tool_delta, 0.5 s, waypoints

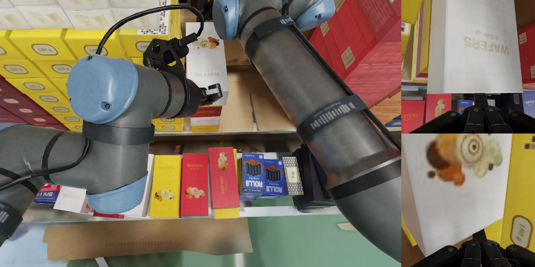R 5 431 528, -62 77 17, -78 -63 -2, 1. L 22 446 276, 44 78 44, 87 -50 3, 0. Camera 751, 1 92 39, 100 -1 0

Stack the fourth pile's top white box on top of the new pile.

R499497505500500500499 L497496504500500500499
